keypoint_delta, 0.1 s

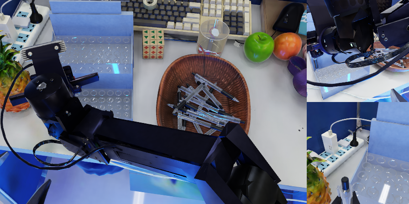R -193 555 447, -35 25 90, 93 -1 36, 9. L -195 539 211, 52 2 85, 85 1 -52, 88. Camera 724, 3 83 55, 100 -4 0

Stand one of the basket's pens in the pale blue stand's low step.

R501521502506501503490501497 L500500500
